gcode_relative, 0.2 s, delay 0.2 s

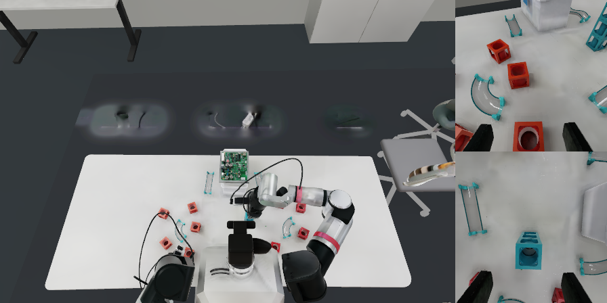R 310 -69 221, 1 24 -97, 100 -2 0, 66. L 127 248 117, 79 -31 -53, -37 -93 0, 66. Camera -89 17 1425, 51 2 -86, 0 -100 -2

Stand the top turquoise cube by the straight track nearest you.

T1 G91 G1 X1.0 Y-1.1 Z-11.9 A0.0 B0.0 C0.0 S67.0
T2 G91 G1 X0.0 Y0.0 Z0.0 A0.0 B0.0 C0.0 S66.7
